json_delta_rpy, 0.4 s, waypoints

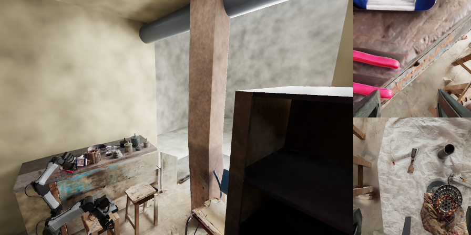R 276 -354 310, 46 2 -89, 1 -100 -1, 98. L 206 450 398, 48 48 -73, 69 -72 -1, 53. Camera -1 -1384 1274, 64 74 -22, 76 -66 0

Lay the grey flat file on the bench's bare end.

{"right": {"position": {"x": 0.0, "y": 0.0, "z": 0.1}}, "left": {"position": {"x": 61.6, "y": -44.6, "z": -42.6}, "rotation": {"roll": -1.1, "pitch": 11.4, "yaw": -27.6}, "grip": 0.55}}
